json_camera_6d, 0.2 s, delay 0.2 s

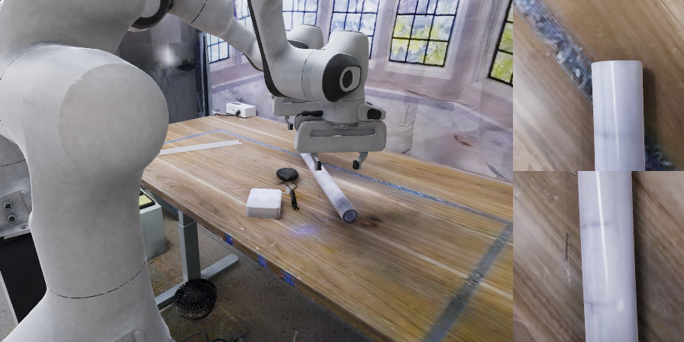R 186 -14 823, 0 92 39, 100 -3 6, 78. L 150 -139 1097, 2 92 38, 100 -4 5, 78. Camera 418, 0 -92 -39
{"right": {"position": [0.186, -0.014, 0.823], "rotation": [-0.065, -0.385, 0.921, 0.998, -0.027, 0.059], "gripper": 0.078}, "left": {"position": [0.150, -0.139, 1.097], "rotation": [-0.065, -0.381, 0.922, 0.998, -0.042, 0.054], "gripper": 0.078}}

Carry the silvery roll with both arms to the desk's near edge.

{"right": {"position": [0.192, 0.001, 0.833], "rotation": [-0.105, -0.383, 0.918, 0.994, -0.041, 0.097], "gripper": 0.078}, "left": {"position": [0.156, -0.121, 1.108], "rotation": [-0.107, -0.390, 0.915, 0.994, -0.043, 0.098], "gripper": 0.078}}
